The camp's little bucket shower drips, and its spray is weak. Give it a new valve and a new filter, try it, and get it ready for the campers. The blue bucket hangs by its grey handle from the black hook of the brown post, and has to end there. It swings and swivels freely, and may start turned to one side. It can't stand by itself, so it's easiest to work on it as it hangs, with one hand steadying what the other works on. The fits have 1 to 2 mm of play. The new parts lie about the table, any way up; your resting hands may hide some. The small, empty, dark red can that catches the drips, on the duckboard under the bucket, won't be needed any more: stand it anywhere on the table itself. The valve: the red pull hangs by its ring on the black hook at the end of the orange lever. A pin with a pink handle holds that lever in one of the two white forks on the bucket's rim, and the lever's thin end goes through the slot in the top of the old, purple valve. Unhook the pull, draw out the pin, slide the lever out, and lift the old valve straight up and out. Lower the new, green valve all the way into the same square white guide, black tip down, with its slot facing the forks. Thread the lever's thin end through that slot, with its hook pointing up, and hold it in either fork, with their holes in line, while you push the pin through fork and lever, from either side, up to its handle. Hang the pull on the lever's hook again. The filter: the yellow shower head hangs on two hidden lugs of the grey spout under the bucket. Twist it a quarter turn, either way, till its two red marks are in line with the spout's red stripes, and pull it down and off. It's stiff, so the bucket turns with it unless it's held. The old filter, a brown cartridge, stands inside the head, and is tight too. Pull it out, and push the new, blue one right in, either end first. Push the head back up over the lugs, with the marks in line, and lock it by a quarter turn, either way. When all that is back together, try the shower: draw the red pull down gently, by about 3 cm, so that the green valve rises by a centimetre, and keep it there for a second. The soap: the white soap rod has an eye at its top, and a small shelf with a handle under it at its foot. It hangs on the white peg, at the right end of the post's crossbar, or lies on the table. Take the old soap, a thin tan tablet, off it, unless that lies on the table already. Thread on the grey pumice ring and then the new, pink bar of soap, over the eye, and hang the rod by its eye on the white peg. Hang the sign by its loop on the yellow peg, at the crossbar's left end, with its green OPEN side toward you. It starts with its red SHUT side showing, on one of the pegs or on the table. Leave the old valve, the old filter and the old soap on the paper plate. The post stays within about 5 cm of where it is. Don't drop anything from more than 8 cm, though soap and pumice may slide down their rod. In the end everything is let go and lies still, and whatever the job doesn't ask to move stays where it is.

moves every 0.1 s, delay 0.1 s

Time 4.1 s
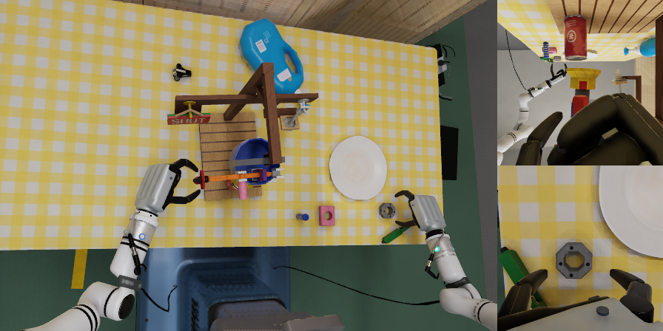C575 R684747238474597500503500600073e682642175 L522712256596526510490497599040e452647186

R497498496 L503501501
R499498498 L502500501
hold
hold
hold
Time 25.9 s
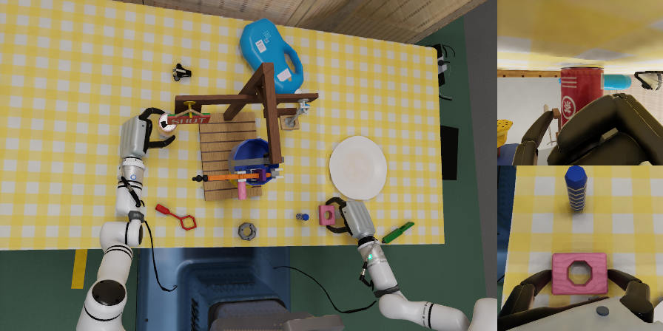C575 R628756233451587499500501600061e678662174 L505744295589525538461500592061e477678196

hold
R498486502502498499490 L493496497
R496472504504496498490 L488491495
R491475510508493495490 L482487495
R487485513511490492490 L482486495
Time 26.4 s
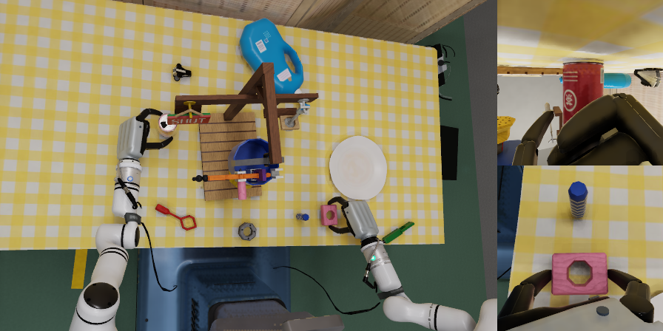C575 R627750234453588500495497600061e679659174 L503742294589525538461500592062e474675195

R484491514512488491490 L485481496
R485494514512488491490 L487476497
R485495514512488491490 L492484499
R485495513512488491490 L495494500
R484495513512488491490
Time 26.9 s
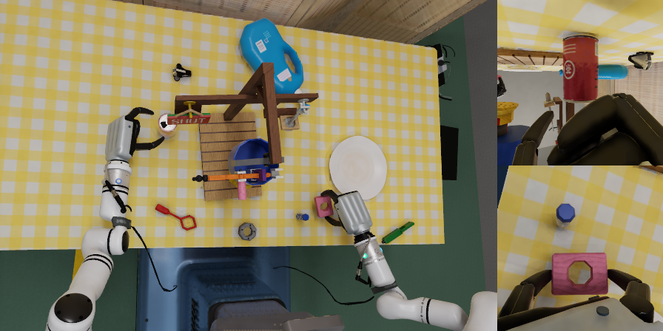C575 R620746241467594511473479594061e676663178 L498734292589525538460500592062e466669193

R483495512512488491490 L498500500
R482494511512488491490 L497500500
R481494510512487490490 L498500500
R480493508512487490490 L498500500
R479493506511488491490 L498500500
